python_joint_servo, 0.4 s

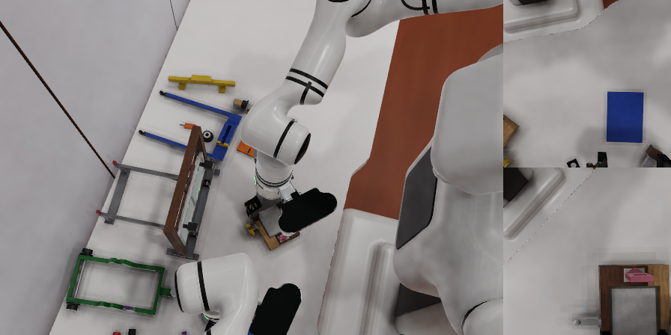R joints 76 110 27 66 -109 67 -57, 280 -20 24, 2 1 -100, 70 71 2, 47. L joints -52 -78 -36 -92 -72 73 -52, 293 195 65, 0 0 -100, 17 99 0, 56. Camera 227 260 949, 11 -36 -93, -96 -29 0
right.servo_j([1.332, 1.922, 0.463, 1.159, -1.899, 1.162, -0.990])
right.gripper.move(0.047)
left.servo_j([-0.907, -1.360, -0.626, -1.609, -1.258, 1.282, -0.915])
left.gripper.move(0.056)

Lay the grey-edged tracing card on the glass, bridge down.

right.servo_j([1.345, 1.939, 0.476, 1.101, -1.855, 1.167, -1.042])
right.gripper.move(0.003)
